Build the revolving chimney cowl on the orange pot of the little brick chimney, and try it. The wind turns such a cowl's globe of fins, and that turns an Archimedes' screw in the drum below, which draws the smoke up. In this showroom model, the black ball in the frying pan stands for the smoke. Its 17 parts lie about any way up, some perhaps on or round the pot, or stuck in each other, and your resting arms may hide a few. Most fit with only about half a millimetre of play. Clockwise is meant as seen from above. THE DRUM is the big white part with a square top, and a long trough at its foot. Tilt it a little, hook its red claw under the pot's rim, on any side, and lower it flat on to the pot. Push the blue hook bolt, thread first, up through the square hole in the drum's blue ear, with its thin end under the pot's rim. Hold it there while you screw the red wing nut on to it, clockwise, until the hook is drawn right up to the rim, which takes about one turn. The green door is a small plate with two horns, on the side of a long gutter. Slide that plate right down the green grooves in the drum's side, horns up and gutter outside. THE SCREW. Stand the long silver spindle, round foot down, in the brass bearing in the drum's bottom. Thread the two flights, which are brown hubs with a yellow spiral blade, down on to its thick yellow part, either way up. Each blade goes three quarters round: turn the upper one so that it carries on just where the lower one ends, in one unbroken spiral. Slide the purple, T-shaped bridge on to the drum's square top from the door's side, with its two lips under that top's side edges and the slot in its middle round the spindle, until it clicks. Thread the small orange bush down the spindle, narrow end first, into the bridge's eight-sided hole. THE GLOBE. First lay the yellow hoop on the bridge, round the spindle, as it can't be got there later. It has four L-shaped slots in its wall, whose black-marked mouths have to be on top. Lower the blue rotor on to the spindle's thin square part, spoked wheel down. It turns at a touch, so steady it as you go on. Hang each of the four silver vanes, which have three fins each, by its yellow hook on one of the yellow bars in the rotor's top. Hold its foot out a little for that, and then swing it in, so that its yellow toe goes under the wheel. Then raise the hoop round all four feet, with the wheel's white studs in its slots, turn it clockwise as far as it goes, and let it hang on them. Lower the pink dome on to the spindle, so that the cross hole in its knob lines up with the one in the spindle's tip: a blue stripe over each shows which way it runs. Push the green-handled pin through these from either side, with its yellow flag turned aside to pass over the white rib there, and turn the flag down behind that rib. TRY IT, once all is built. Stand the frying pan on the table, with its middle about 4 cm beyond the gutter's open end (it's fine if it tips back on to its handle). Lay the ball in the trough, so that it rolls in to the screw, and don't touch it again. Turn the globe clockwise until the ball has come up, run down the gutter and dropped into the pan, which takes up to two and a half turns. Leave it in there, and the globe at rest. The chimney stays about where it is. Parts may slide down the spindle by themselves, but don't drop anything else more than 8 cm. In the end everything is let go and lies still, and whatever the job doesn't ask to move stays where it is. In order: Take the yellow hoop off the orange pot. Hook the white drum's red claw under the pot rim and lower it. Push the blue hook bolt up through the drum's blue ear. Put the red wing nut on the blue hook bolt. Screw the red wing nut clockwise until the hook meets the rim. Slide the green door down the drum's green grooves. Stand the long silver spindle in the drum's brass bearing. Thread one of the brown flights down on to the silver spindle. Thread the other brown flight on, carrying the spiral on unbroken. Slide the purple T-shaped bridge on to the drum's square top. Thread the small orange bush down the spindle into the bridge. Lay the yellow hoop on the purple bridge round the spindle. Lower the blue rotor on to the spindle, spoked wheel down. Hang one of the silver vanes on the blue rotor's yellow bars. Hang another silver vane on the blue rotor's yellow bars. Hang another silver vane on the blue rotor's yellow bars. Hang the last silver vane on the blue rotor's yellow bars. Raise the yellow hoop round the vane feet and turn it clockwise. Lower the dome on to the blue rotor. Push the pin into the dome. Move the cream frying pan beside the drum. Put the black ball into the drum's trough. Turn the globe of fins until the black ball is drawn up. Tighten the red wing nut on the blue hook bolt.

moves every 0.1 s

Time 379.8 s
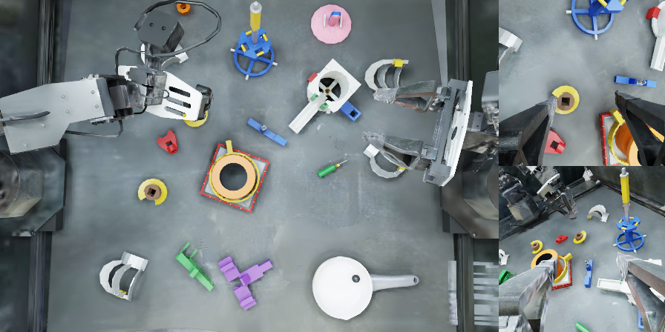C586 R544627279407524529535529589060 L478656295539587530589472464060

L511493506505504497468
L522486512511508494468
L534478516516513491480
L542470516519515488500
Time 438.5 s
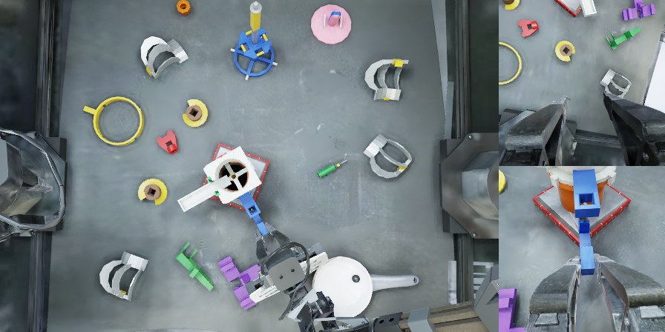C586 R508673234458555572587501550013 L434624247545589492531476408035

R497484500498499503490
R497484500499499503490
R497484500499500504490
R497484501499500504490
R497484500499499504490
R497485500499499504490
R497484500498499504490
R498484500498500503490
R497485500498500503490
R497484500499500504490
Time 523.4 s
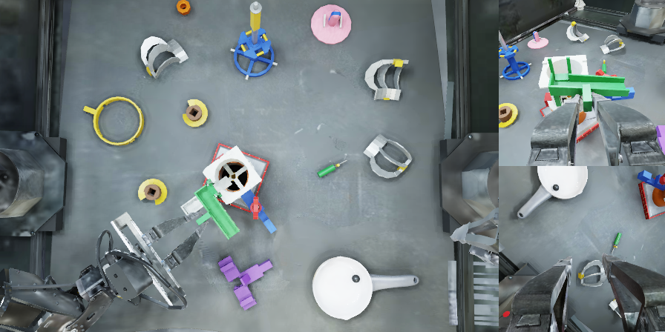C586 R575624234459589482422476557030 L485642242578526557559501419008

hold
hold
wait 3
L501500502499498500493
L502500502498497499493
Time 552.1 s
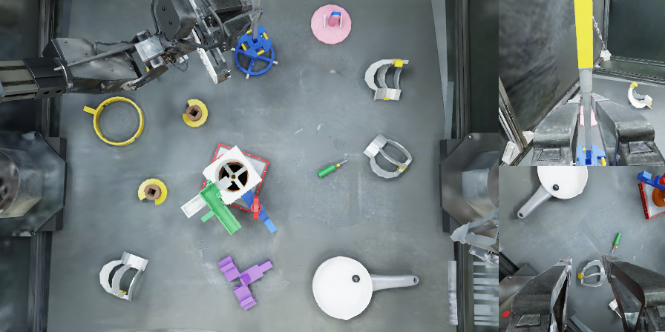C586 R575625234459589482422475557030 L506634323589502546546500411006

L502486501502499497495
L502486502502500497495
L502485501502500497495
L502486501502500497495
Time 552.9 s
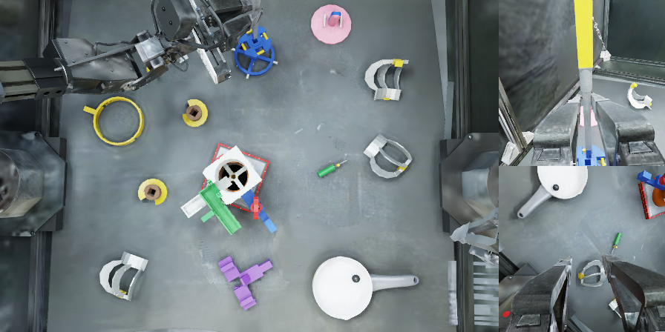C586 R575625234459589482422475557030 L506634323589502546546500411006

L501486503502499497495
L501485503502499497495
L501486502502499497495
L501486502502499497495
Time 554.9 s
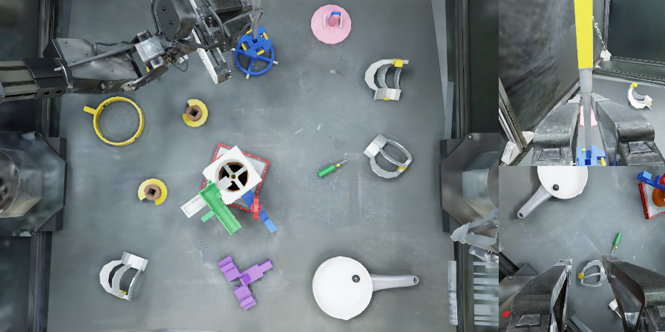C586 R575625234459589482422475557030 L506634323589502546546499411006

L502485502502500497495
L501486502502500497495
L503479500507501498495
L504471497512502499495
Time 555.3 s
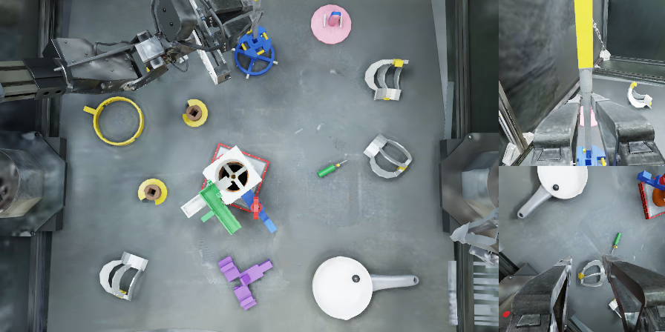C586 R575625234459589482422475557030 L506633323589501545545503411006

L505464493518504501495
L506464490522506502495
L507465486527507502495
L507466484529507502495
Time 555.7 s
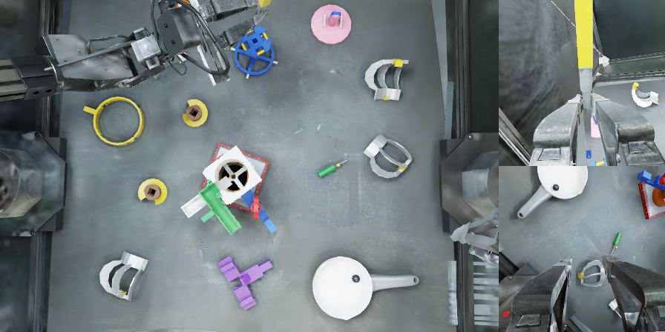C586 R575625234459589482422475557030 L507627319592497539539525411006

L507465482531508502495
L507467480532508502495
L506468478533508501495
L506470478533508500495
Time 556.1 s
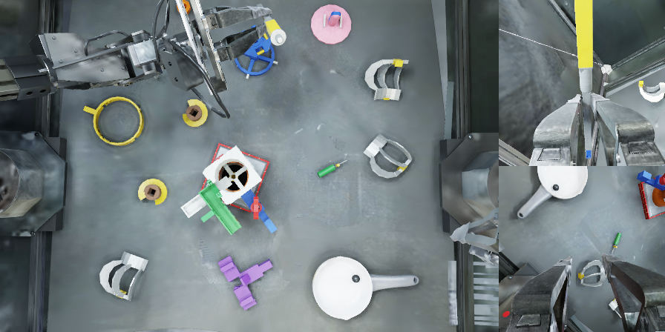C586 R575625234459589482422475557030 L509620313596491527527560425006

L505470477533507499495
L504471477533507499495
L503471475532507498495
L502472475532507498495
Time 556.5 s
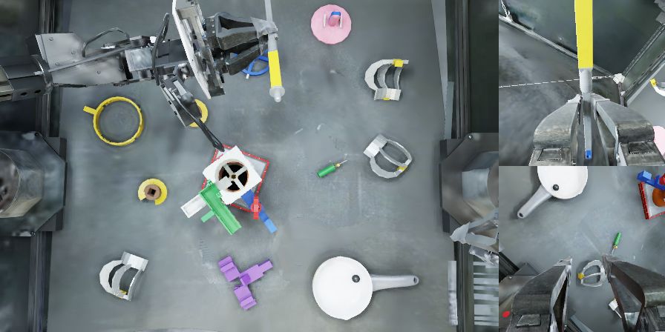C586 R575625234459589482422475557030 L511614304598486511517589457006

L501473474532507497495
L500475474532507496495
L499476474532507495495
L499477473532508494495
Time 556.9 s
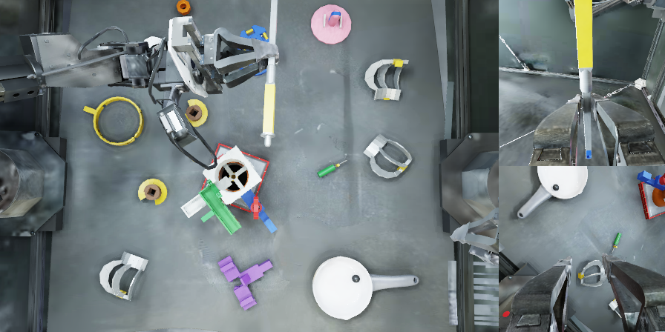C586 R575625234459589482422475557030 L511610294599484496516599494006

L497478474532507493495
L497480473532507493495
L496481473531507492495
L495482473531507492495
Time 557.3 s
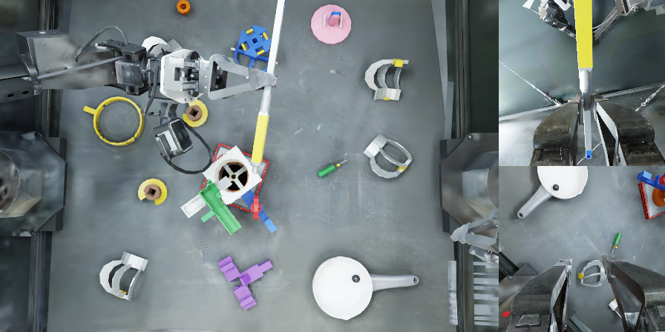C586 R575625234459589482422475557030 L509608285597484480522592532006

L493483473531508491495
L493485473530508490495
L491486474530508489495
L491487474530508489495
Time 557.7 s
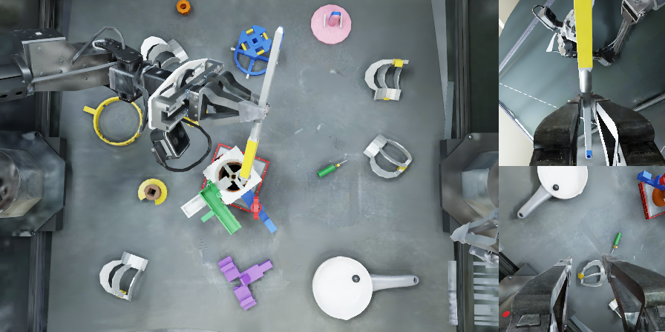C586 R575625234459589482422475557030 L507607275592487464534571562006

L490488474530508488495
L489488474529509487495
L488491475528509487495
L488493476528509486495
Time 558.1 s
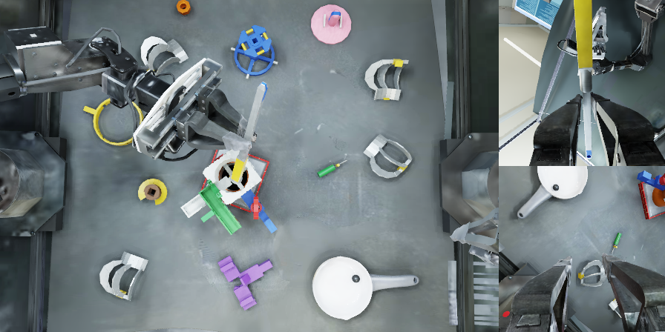C586 R575625234459589482422475557030 L503607267587491452547544577006

L487497477526509487495
L487500478524509487495
L489506483520508489495
L491510486516507491495
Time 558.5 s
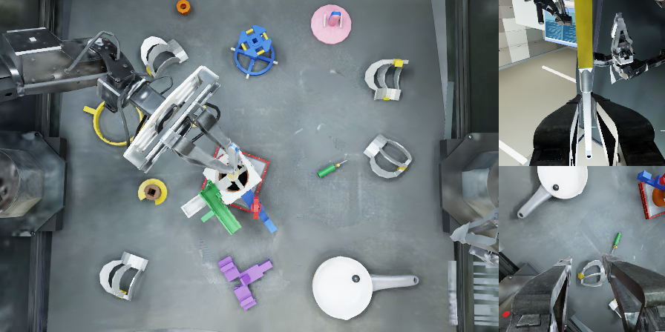C586 R575625234459589482422475557030 L498610259579497439561508579006

L494518491510504494495
L497524495505502496495
L500528498
L500528499
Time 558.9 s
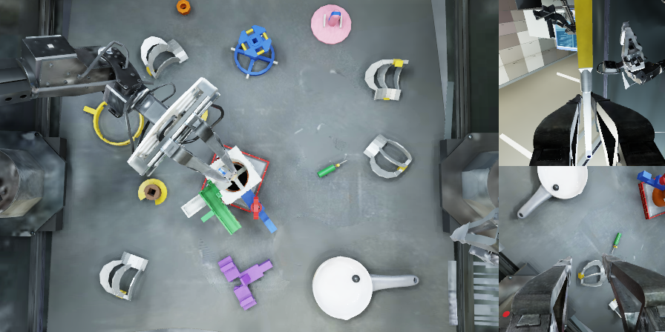C586 R575625234459589482422475557030 L497618257577499436564498577006

L501527500
L502526501
L502522501
L502520502
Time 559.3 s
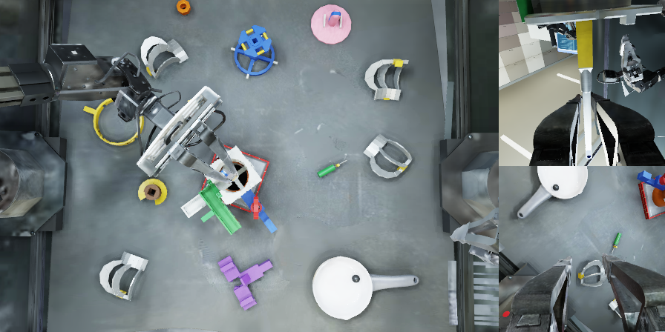C586 R575625234459589482422475557030 L497626257577499436564498577006

L501512502
L501505502
L501501502
L501500503
L501499502
L501499502
L501499502
L501499501
L501500502
L501500502
L501499502
L501500502
L501499502
L501499502
L501500503
L501500502
L501499502
L501499502
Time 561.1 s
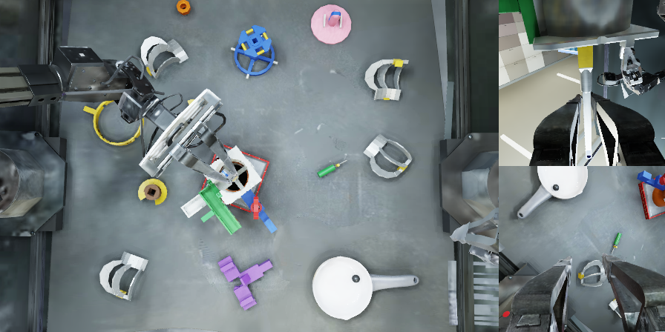C586 R575625234459589482422475557030 L496629257577499436564499577006

L501500502
L501500502
L501499502
L501500502
L501500502
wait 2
L501502502
L501505503
L500507502500499501495
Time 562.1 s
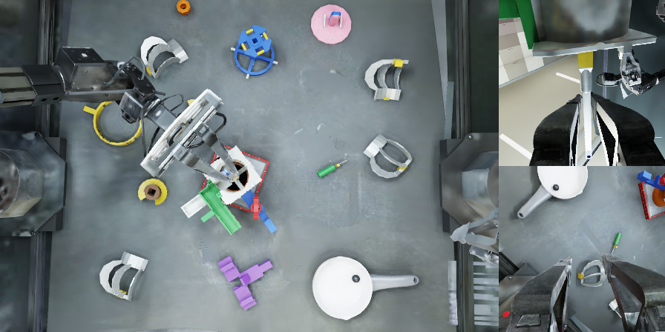C586 R575625234459589482422475557030 L497630257577498436564499577006

L500506503
L500505502
L501503502
hold
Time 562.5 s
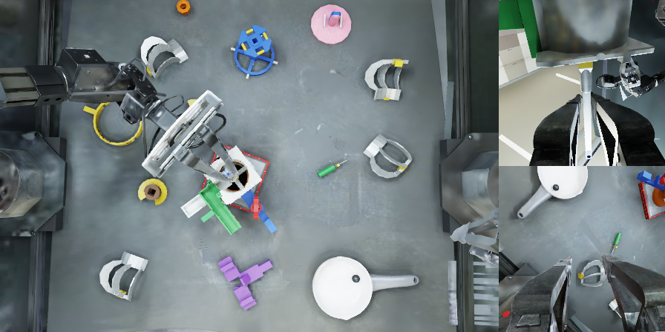C586 R575625234459589482422475557030 L497632257577499436564499577006

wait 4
L499502501500499499495
L498504500499499498495
L498503500
hold
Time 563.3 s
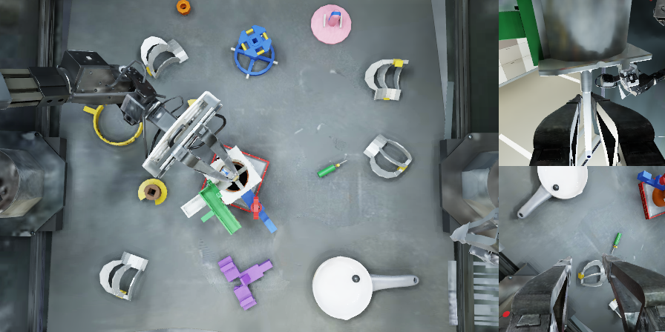C586 R575625234459589482422475557030 L497633257578498437563499578006

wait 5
L500502501
L501504500
L501505501
L501505501
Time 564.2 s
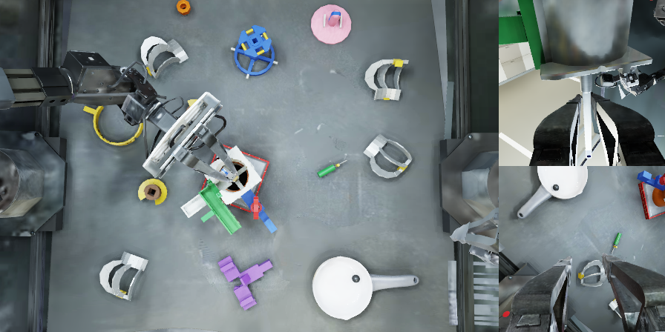C586 R575625234459589482422475557030 L496634257578497437563499578006

L501506502
L501507501
L500507500
L500506500
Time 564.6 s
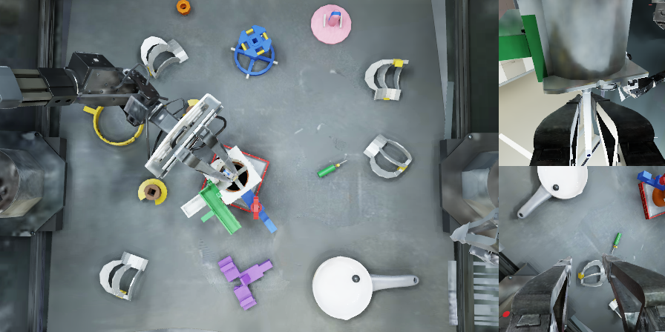C586 R575625234459589482422475557030 L497636257578497437563499578005

L500504500
hold
L500502500
L500502500
L500502500
hold
L500502500
L500502500
L500502500
L500502500
hold
L500501500499501501515
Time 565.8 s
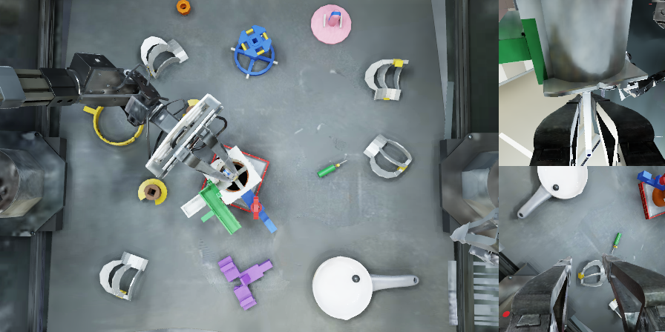C586 R575625234459589482422475557030 L497637257578497437563499578006

L500501500499501501515
L500500500500500500512
L500497501
L500497501
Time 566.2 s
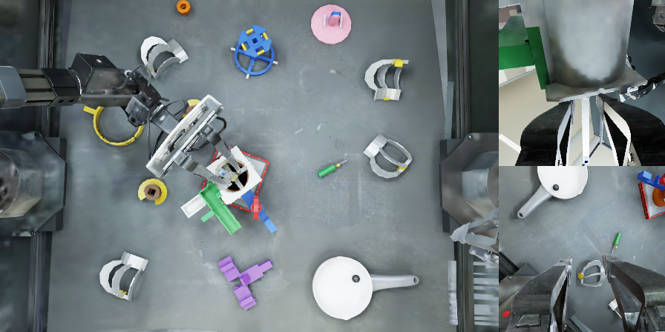C586 R575625234459589482422475557030 L496638257578498437563500578019

L500498501
L500497500
L493496506
L487495512
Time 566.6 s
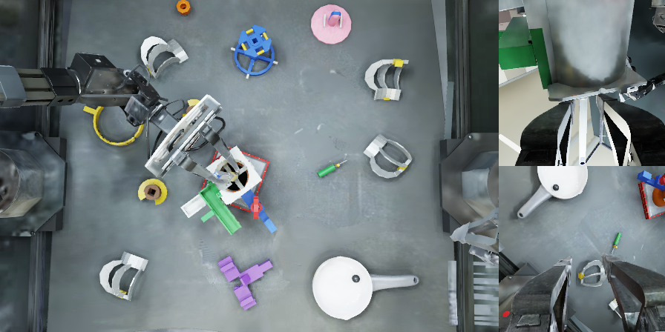C586 R575625234459589482422475557030 L495638258578498437563500578019

L483494516498499502500
L483491516497498504500
L486488511494497508531
L490487509492496511531
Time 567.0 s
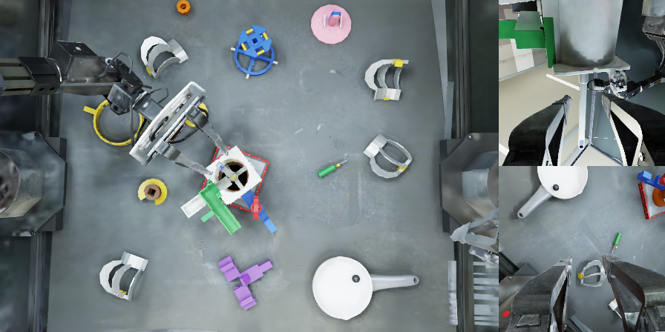C586 R575625234459589482422475557030 L490638263580501440560510579039

L495486504489494516518
L498485502486492519500
L500483501484489519500
L500482501482488519500
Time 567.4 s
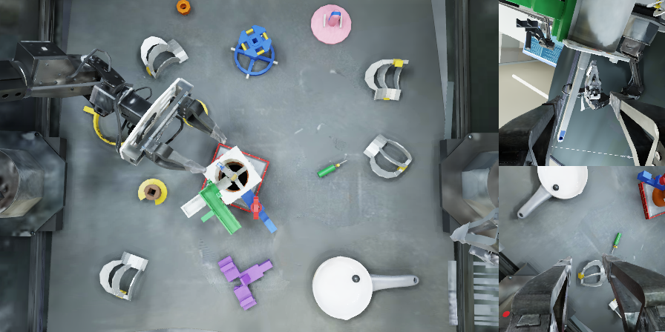C586 R575625234459589482422475557030 L489634265585511449544538581049

L499482500480487519500
L497482500479486518500
L496483502478484516500
L495483503477483514500
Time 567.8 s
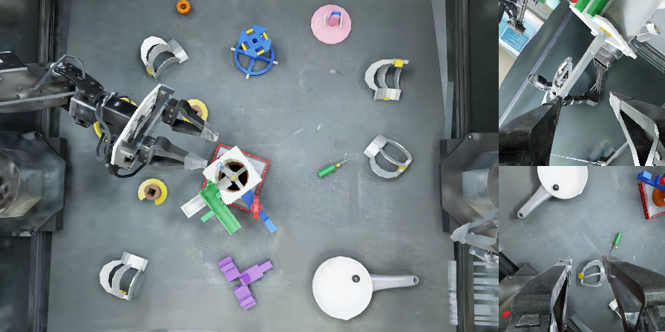C586 R575625234459589482422475557030 L488630267590519462517567572049

L494484504477483512500
L493484505476483511500
L492486507475482509500
L492487508475481508500
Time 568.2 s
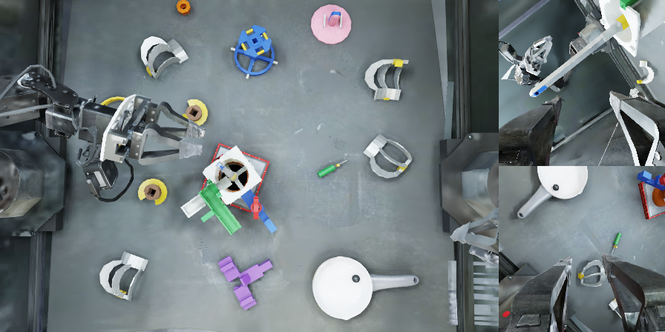C586 R575625234459589482422475557030 L485626270595523477492586550049

L495489512476479506500
L497491515477478506500
L500495519478477505500
L502498523479476505500
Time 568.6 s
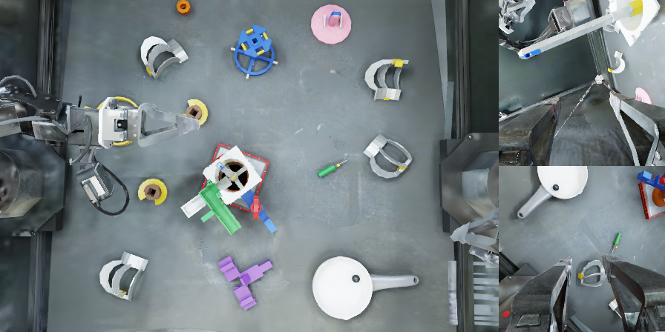C586 R575625234459589482422475557030 L483625277596527497474594521049

L501504522478476506500
L499509520478476507500
L498511517478476508500
L496513513478477508500
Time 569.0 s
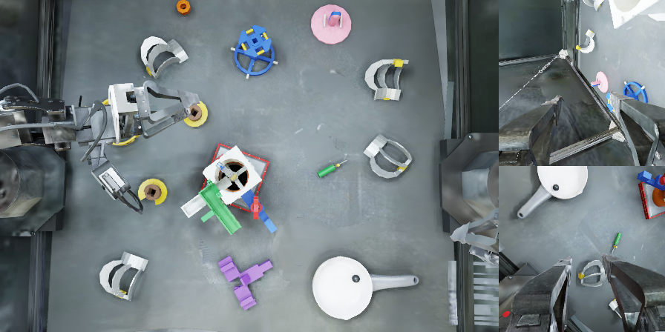C586 R575625234459589482422475557030 L481632284590540517462591487049

L493516506477478509500
L491520501477479511500
L488521493477480512500
L486521489477481512500
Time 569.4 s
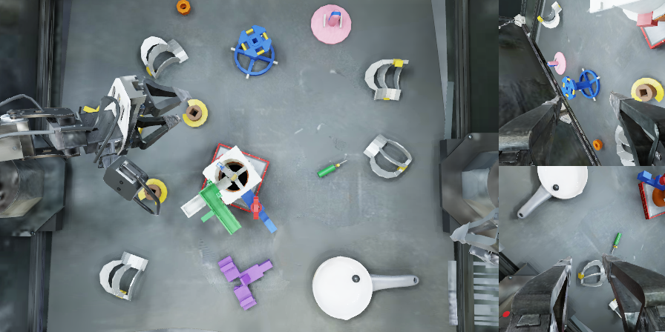C586 R575625234459589482422475557030 L476640285578557526456579456049

L483521482477482513500
L481522476476483514500
L478521469476485516500
L477519465476485516500
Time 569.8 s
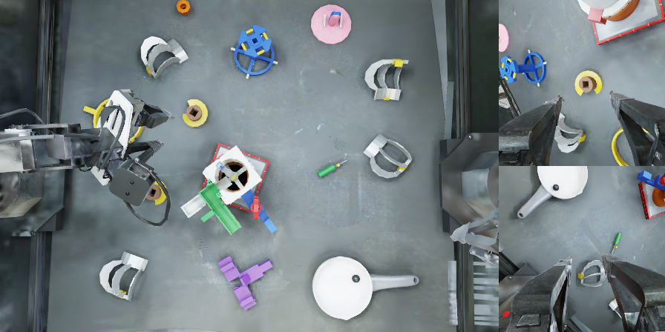C586 R575625234459589482422475557030 L465652276556581519455549425049

L476516459477487517500
L475514457477489517500
L477512457480491516500
L479511459482492515500
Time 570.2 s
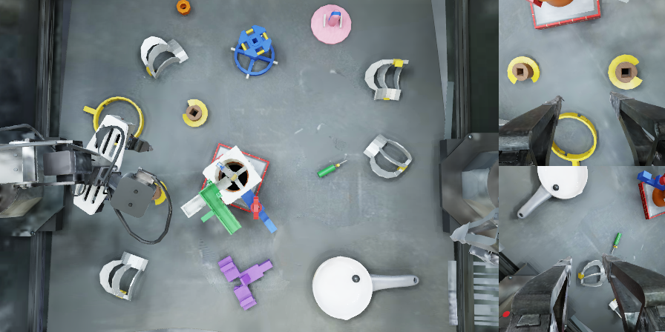C586 R575625234459589482422475557030 L454659262534594502460517410049

L485511466486495512500
L490513472489497510500
L497513482494498505500
L501514487496498503500
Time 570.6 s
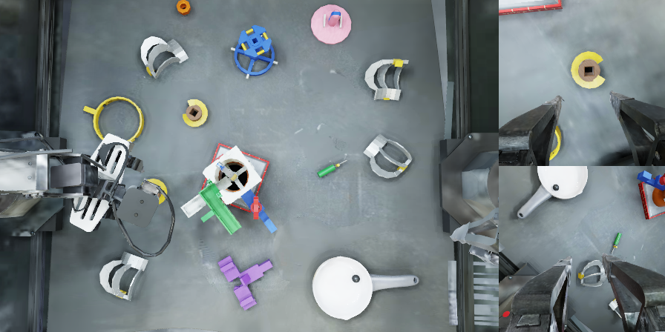C586 R575625234459589482422475557030 L450664253524597492462501407049

L502509493
L503504497
L503501498
L503500498
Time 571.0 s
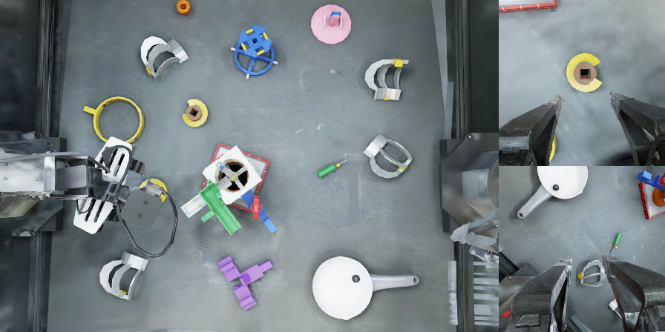C586 R575625234459589482422475557030 L450666252523597491463500407049

L503499499
L502500499
L503499499
L503499499
L503499499
L503499499
L503499498
L503499499
L503499498
L503499499
L503499499
L503499498
L503499499
L503499499
L504499499
L503499499
L503499499
L503499498
L503499498
L503499499
L503499498
L506504497500501499500
L508510496
L509514495500502499500
L508516495500503499500
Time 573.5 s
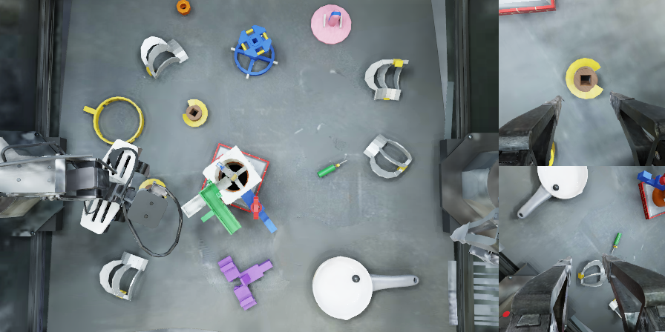C586 R575625234459589482422475557030 L451669252523597490463500407049

L508515496501502498500
L508513496
L505512497
L504507498
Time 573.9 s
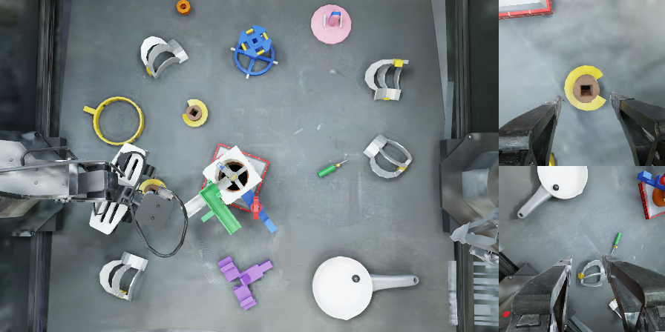C586 R575625234459589482422475557030 L453674251524597491462500408049

L504506498
L504506498
L504507497
L504508497
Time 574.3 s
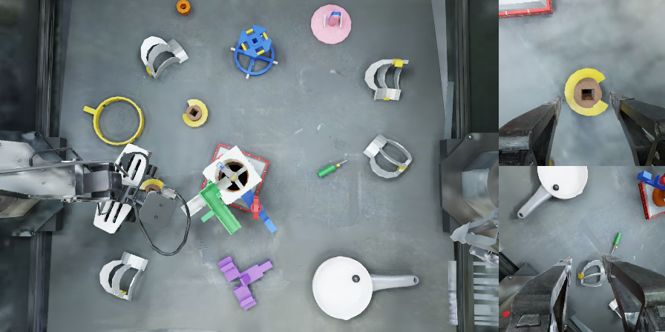C586 R575625234459589482422475557030 L453677251524597491463500407049

L504507497
L504504497
L503501498
L502500498500502500460
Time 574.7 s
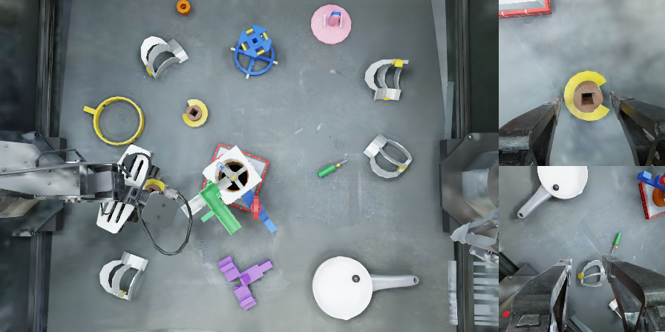C586 R575625234459589482422475557030 L454678251524597491463500407049

L502500498500502499460
L502500498500501500464
L503499498500500499470
L503500499500500499470
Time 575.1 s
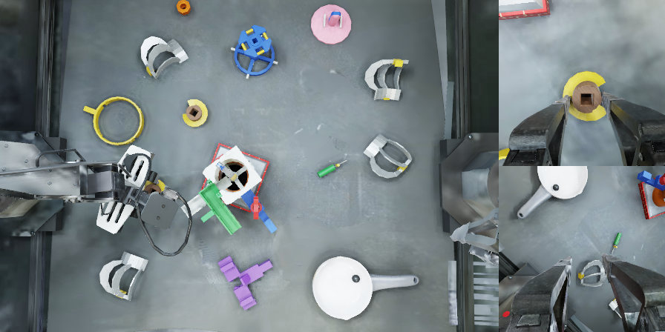C586 R575625234459589482422475557030 L454678251524597490462500408031

L503499498500501499470
L503499499
L503499499
hold
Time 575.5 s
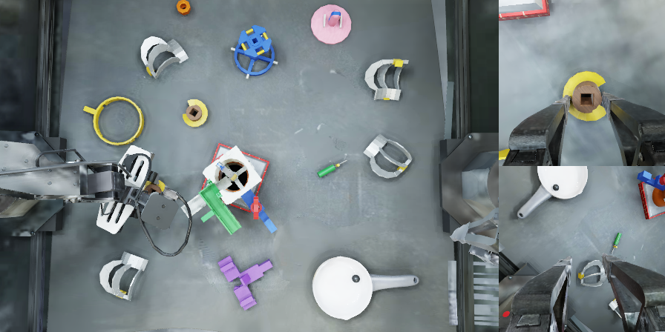C586 R575625234459589482422475557030 L454678250524597490462500408031

L502500498
hold
L502499499
L502499499
L502500499
L502499499
L502499499
L503499499
L502500499
L503499499
L502499499
L502500499
L502500499
L502500499
L502499499
L502499499
L502499499
L502499499
L502499499
L502500499
hold
L502499499
L504487499
L509474501
L515460503500502498490
L519452505501503497490
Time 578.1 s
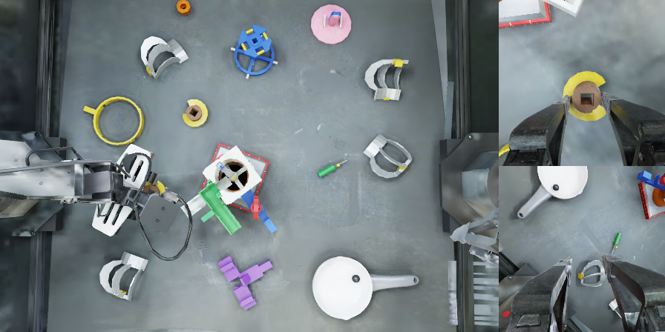C586 R575625234459589482422475557030 L455671250522597489459499409031

L520443508502505497490
L520437511502507497490
L519431515503508497490
L517427516503507497490
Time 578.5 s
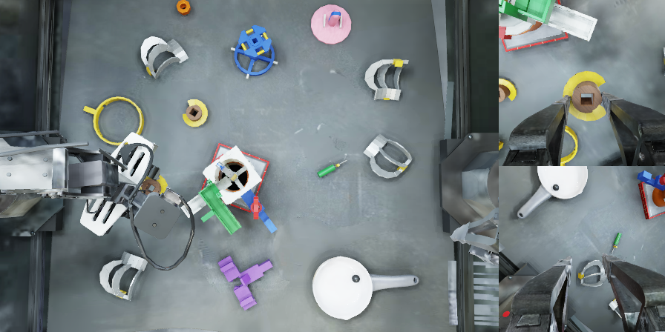C586 R575625234459589482422475557030 L460651253522597490451502413031

L515426516503507498490
L514425515503507498490
L518428513501507498490
L523431511500506498490
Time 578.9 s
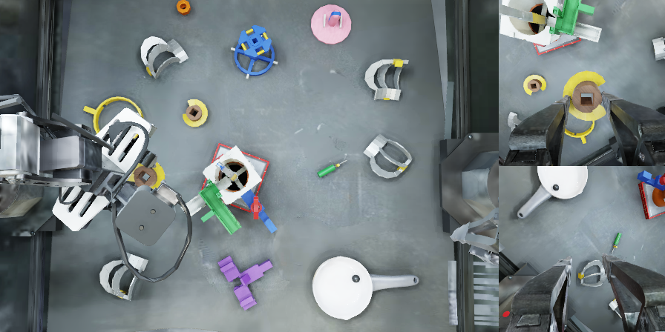C586 R575625234459589482422475557030 L465628257521597490442504419031

L532438507499505498490
L539441505498506498490
L543446504498506498490
L544450504497506498490
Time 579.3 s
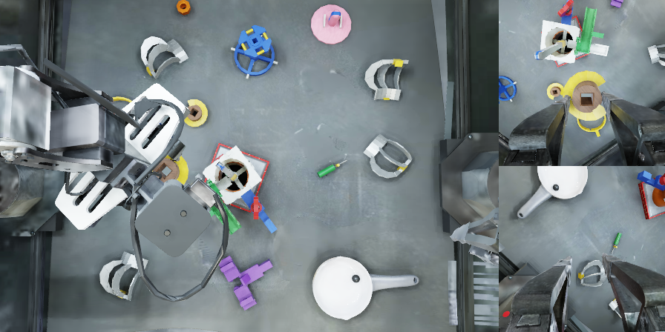C586 R575625234459589482422475557030 L478610259520597486436502423031

L541459504497506498490
L536465504498507498490
L527476504499505498490
L521484502499505498490
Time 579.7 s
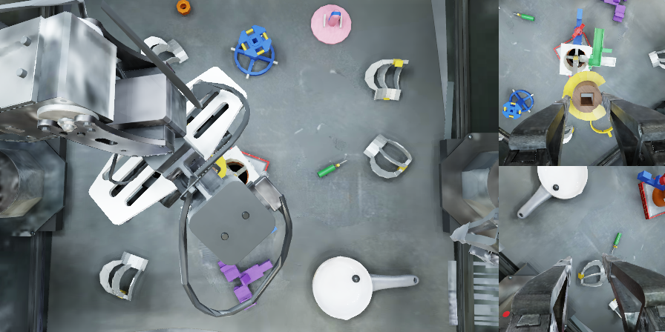C586 R575625234459589482422475557030 L489601259518597482430500429031

L514493502499503498490
L509499503499502498490
L504498503
L502495502
